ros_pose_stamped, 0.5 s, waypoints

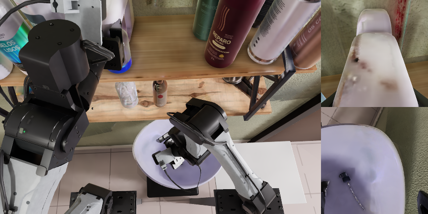R 211 31 -198, 16 55 -82, 79 42 44, 97. L 326 154 441, 96 -12 -25, -13 -99 -2, 56. Camera 12 50 783, 38 -1 -93, -2 -100 0
right_pose: {position: {x: 0.2114, y: 0.0309, z: -0.1977}, orientation: {x: -0.450, y: -0.841, z: -0.293, w: 0.064}}
right_gripper: {position: 0.0970}
left_pose: {position: {x: 0.3261, y: 0.1538, z: 0.4415}, orientation: {x: 0.788, y: -0.055, z: 0.613, w: 0.033}}
left_gripper: {position: 0.0555}

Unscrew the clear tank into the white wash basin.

right_pose: {position: {x: 0.2045, y: 0.0273, z: -0.1231}, orientation: {x: -0.462, y: -0.796, z: -0.369, w: 0.128}}
right_gripper: {position: 0.0982}
left_pose: {position: {x: 0.3110, y: 0.1530, z: 0.4740}, orientation: {x: 0.779, y: -0.014, z: 0.623, w: 0.067}}
left_gripper: {position: 0.0146}
